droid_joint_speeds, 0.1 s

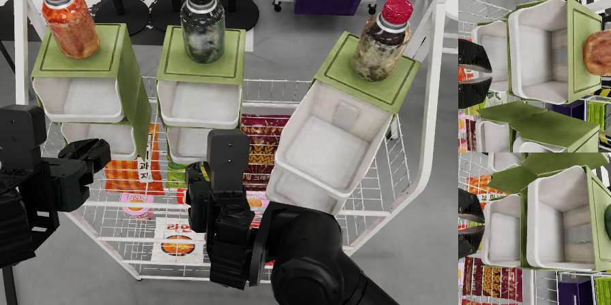R joints -28 -13 48 -102 -77 36 -64, 528 64 140, 72 23 -66, 14 -97 -19, 5. L joints -13 49 -18 -117 82 47 44, 549 247 168, 77 -9 -63, -7 -100 5, 5. Camera 234 7 775, 45 2 -89, 4 -100 0

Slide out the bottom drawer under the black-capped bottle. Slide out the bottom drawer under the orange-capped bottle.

[-0.12, 0.05, 0.05, 0.23, 0.05, 0.02, 0.16, 0.96, 0.08, -0.07, 0.11, 0.20, -0.12, 0.15, -0.19, 0.96]
